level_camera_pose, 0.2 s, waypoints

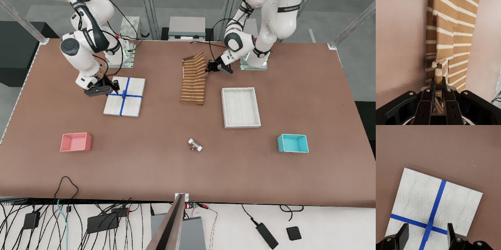R -442 831 471, 0 100 -1, -98 0 -22, 55. L 140 969 731, -65 76 1, -76 -65 -3, 12. Camera 1034, 0 95 31, 100 0 0
R389708368500600499402500478055 L535742433435576501424435497012

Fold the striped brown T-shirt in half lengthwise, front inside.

L534742433431572501428431501000
